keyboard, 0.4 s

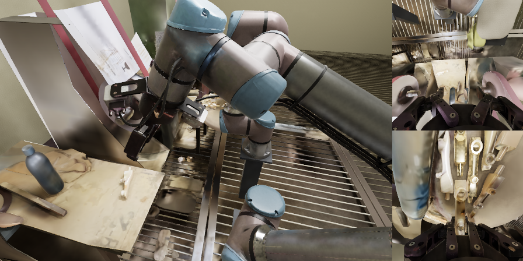R 160 686 1276, -40 91 -4, 12 1 -99, 28. L -133 321 356, -46 88 10, -26 -2 -96, 87. Camera 768, -1 62 79, 100 1 0

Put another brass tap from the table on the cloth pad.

R> f24 x28
